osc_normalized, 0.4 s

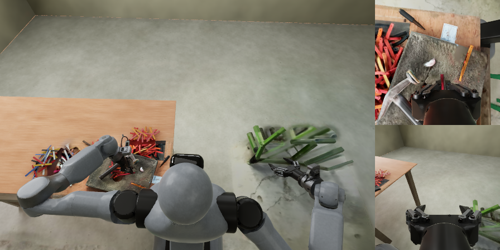R 294 -446 254, 73 33 -59, 39 -92 -3, 90. L 284 350 50, -11 -21 -97, -99 -8 13, 8. Camera -165 -17 1246, 56 3 -83, 4 -100 -1

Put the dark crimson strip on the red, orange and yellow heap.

[0.000, 0.000, 0.000, 0.000, 0.000, 0.000, -1.00, 0.468, -0.265, 0.158, 0.110, -0.131, -0.572, 1.00]
